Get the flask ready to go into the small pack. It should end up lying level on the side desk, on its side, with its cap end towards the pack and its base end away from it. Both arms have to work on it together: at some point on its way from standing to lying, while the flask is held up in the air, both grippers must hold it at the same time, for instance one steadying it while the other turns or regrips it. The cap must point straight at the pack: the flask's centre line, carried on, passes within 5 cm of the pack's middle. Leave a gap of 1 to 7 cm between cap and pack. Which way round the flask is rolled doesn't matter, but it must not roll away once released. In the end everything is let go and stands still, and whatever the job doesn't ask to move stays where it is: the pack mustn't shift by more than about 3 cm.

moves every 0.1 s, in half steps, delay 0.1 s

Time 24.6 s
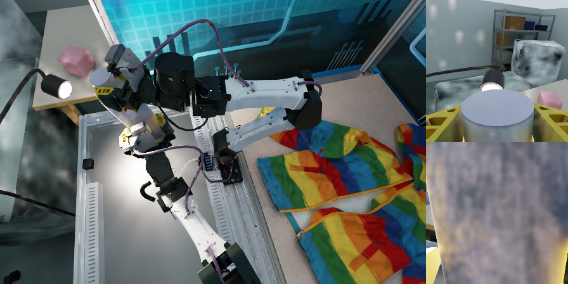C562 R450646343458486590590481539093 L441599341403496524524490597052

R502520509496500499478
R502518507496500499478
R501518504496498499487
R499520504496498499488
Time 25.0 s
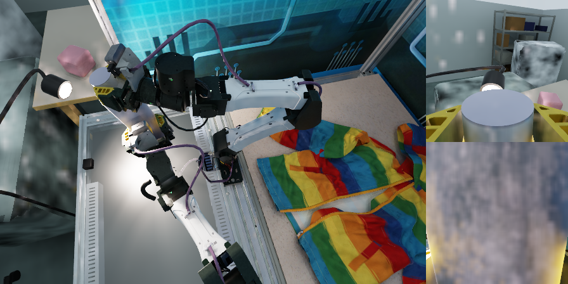C562 R450646344458486590590481539084 L441599341403495524524490597052

R499520504496498499488
R499520504
R499520504
R499520504
R499518504
R499518504
R499520504
R500518502
R500520502
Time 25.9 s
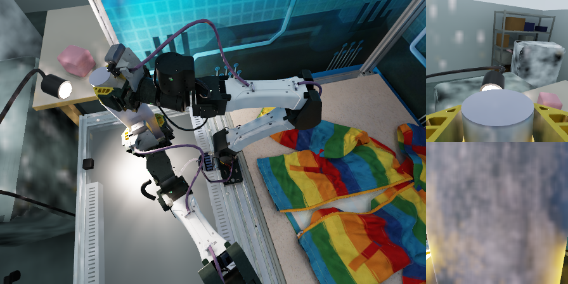C562 R450646344458486590590481539084 L441599341403495524524490596052

R500520502
R500518502
R500520502
R500520502
R500520502
R504512501495498495490 L491502504497502495490
R506508499494498492490 L480504505496502491490
R513504497490500481490 L469512509493504478490
R524500496490500475490 L466512512489504470490
R534490494485502469490 L470512513486504464490
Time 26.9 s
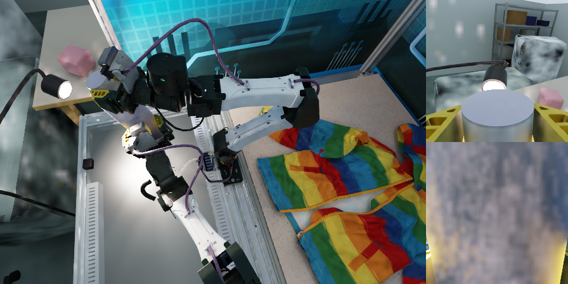C562 R450649344457489589588474540084 L437602340403503523523488597052

R545476495482504471490 L480508516484504463490
R548466497486506474490 L492502517488506466490
R548470499487506476490 L498508516489506469490
R545476501488506483490 L502512515492506473490
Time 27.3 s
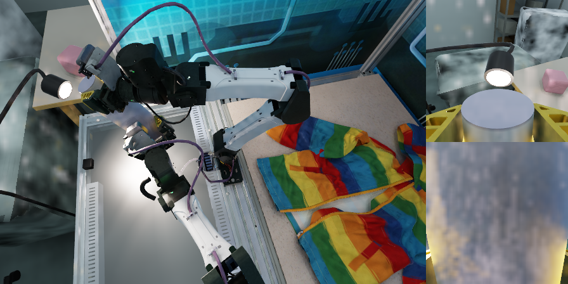C562 R451648342455501589583462542084 L431604341405522523521489597052

R541482500489506487490 L505518514493506478490
R535484500490506491514 L523504514497508489490
R533484500491506496510 L538490513501508496490
R537466484496506501508 L538486513500508498490
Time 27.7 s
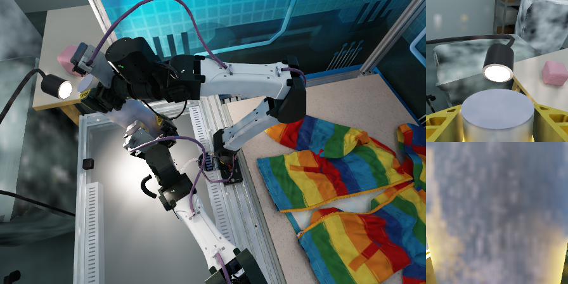C562 R454649342456507590580458542088 L430606341407529523521488597052

R534432463505504505500 L536484513502508500490
R535400432512502509500 L528488511502506499490
R536362414519502515500 L524494512503506497490
R539346400524502518500 L522496512503506497490
